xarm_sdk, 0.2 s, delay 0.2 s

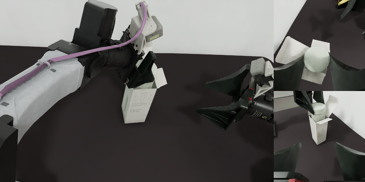R 217 -102 208, 47 88 -5, 88 -47 -1, 87. L 295 45 220, 28 -89 -36, -95 -31 1, 59. Camera -119 194 687, 58 -20 -79, -11 -98 17
right.set_servo_cartesian([217.4, -102.1, 208.1, -168.8, -87.1, 50.6])
right.set_gripper_position(848)
left.set_servo_cartesian([295.3, 44.8, 220.4, 178.6, -69.2, -70.9])
left.set_gripper_position(576)

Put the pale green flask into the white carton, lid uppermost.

right.set_servo_cartesian([217.2, -101.9, 208.0, -167.4, -87.1, 49.2])
right.set_gripper_position(850)
left.set_servo_cartesian([295.6, 44.8, 200.5, 177.7, -68.7, -70.3])
left.set_gripper_position(178)
